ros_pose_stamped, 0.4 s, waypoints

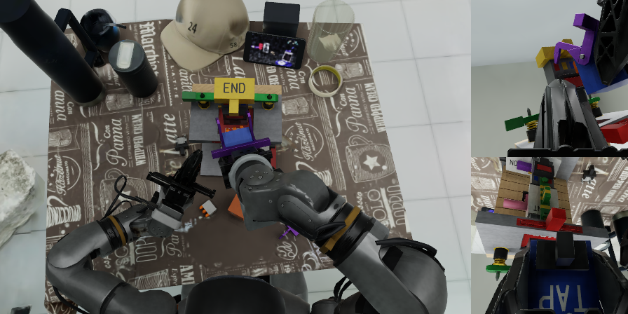R 271 7 292, 55 19 -82, -28 96 3, 44. L 271 78 286, 56 -45 69, -38 -89 -27, 0. Camera 103 1 873, 27 2 -96, 1 -100 -2
right_pose: {position: {x: 0.2710, y: 0.0072, z: 0.2920}, orientation: {x: -0.129, y: 0.944, z: 0.057, w: 0.297}}
right_gripper: {position: 0.0442}
left_pose: {position: {x: 0.2709, y: 0.0782, z: 0.2860}, orientation: {x: 0.338, y: -0.198, z: 0.911, w: 0.133}}
left_gripper: {position: 0.0000}

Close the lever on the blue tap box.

right_pose: {position: {x: 0.2826, y: 0.0072, z: 0.2842}, orientation: {x: -0.084, y: 0.947, z: 0.030, w: 0.308}}
right_gripper: {position: 0.0000}
left_pose: {position: {x: 0.2678, y: 0.0777, z: 0.2883}, orientation: {x: 0.333, y: -0.200, z: 0.911, w: 0.137}}
